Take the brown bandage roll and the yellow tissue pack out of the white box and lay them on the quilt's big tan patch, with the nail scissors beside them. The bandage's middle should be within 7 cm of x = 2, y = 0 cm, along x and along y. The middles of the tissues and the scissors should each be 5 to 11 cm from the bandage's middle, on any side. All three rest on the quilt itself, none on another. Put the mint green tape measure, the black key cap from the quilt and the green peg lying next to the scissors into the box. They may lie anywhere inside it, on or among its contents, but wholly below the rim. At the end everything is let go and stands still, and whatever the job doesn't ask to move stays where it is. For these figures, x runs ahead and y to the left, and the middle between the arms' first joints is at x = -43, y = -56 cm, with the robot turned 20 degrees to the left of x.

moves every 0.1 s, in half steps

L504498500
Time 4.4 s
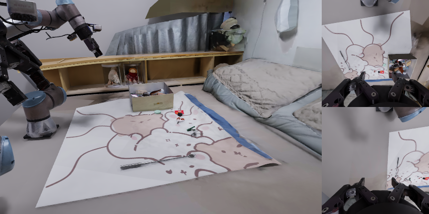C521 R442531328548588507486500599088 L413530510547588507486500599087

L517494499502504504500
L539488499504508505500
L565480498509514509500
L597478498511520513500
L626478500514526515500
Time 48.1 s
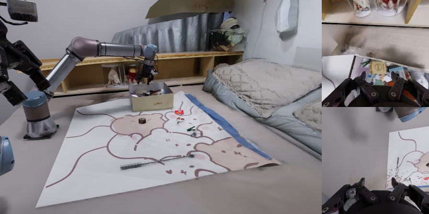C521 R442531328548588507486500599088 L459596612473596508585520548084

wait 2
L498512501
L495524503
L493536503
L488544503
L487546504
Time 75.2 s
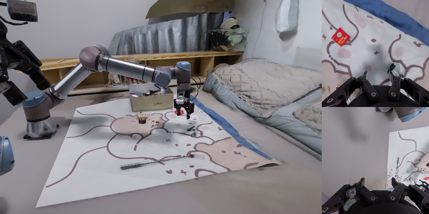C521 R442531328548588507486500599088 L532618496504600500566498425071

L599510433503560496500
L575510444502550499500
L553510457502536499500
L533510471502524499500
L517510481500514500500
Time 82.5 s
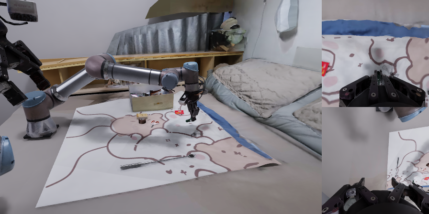C521 R442531328548588507486500599088 L545616490510600500526498403011

L392408802501418502490
L403418766500428500490
L421438702500446500490
L377424749500430500490
L401440691500446500490
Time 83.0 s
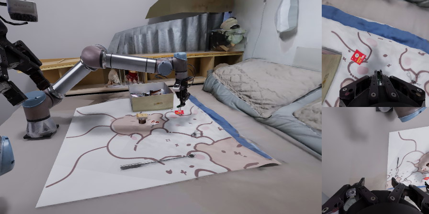C521 R442531328548588507486500599088 L532606526509600503557498418011

L329414779500416500490
L359430720500432500490
L387446667500448500490
L326432716502428499490
L360448667502444499490
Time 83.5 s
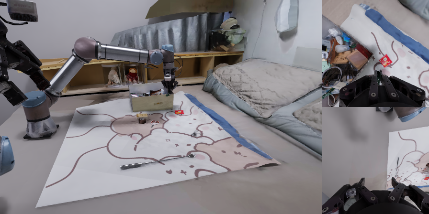C521 R442531328548588507486500599088 L512596559507600506581498442011

L279428728502416499490
L321442677502434499490
L261432705502416499490
L315448651502436499490
L277444660502426499490
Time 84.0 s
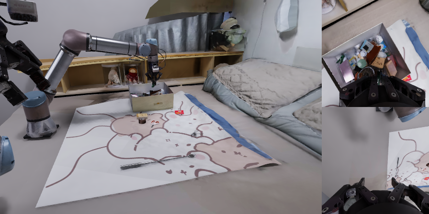C521 R442531328548588507486500599088 L482588588504600509597499476011

L331458614502446499490
L320460610502444499490
L348466586502454499490
L387476561500466500490
L427482537499478498490
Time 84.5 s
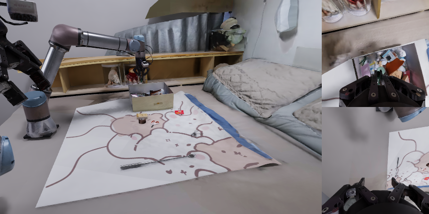C521 R442531328548588507486500599088 L458582603501599510600498502011

L458488520499488498490
L478492510500494500490
L489494505
L495496503
L496496502
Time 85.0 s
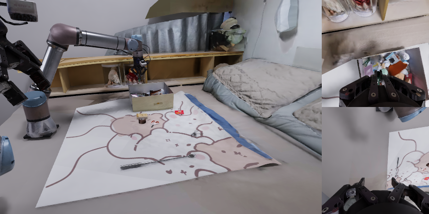C521 R442531328548588507486500599088 L454582605501599510600498506011

hold
hold
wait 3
L501514502
L499524503
L496536506
